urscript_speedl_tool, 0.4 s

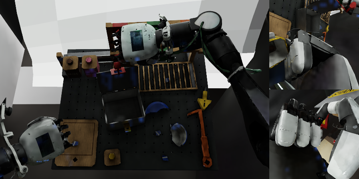R -17 654 402, -19 90 -39, 97 23 6, 17, tips 52 100 73, 53 57 77, 28 80 14, 41 79 -2, 54 79 -14. L -254 700 184, -1 100 0, 89 1 45, 46, tips 38 -110 75, 38 -37 78, 23 -73 15, 37 -72 0, 53 -72 -12. Camera 851, -2 90 43, 100 2 0

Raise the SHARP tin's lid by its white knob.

speedl(in_tool([0.002, 0.000, 0.002, 0.00, -0.01, 0.00]), a=5) # right
rq_move(169) # right
set_thumb([0.000, 0.007, 0.002]) # right
set_index([0.001, -0.006, 0.002]) # right
set_middle([0.000, 0.000, 0.000]) # right
set_ring([0.000, 0.000, 0.000]) # right
set_little([0.000, 0.000, 0.000]) # right
speedl(in_tool([0.000, 0.000, 0.000, 0.00, 0.00, 0.00]), a=5) # left
rq_move(255) # left
set_thumb([0.000, 0.000, 0.000]) # left
set_index([0.000, 0.000, 0.000]) # left
set_middle([0.000, 0.000, 0.000]) # left
set_ring([0.000, 0.000, 0.000]) # left
set_little([0.000, 0.000, 0.000]) # left
